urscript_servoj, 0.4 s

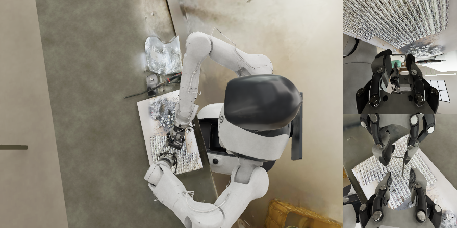R joints 27 -77 -41 -113 15 13 -4, 336 141 147, 21 79 -57, 97 -26 0, 39. L joints 127 57 -107 -107 -140 41 -17, 341 183 147, -16 -39 -91, 93 -38 0, 29. Camera 326 157 1356, 3 -16 -99, -99 -12 -1
servoj([0.4633, -1.3356, -0.7152, -1.9705, 0.2642, 0.2264, -0.0623]) # right
rq_move(172) # right
servoj([2.2082, 0.9979, -1.8654, -1.8712, -2.4446, 0.7141, -0.2951]) # left
rq_move(194) # left

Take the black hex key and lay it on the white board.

servoj([0.4399, -1.3632, -0.7104, -1.9382, 0.2672, 0.2304, -0.0640]) # right
rq_move(171) # right
rq_move(209) # left
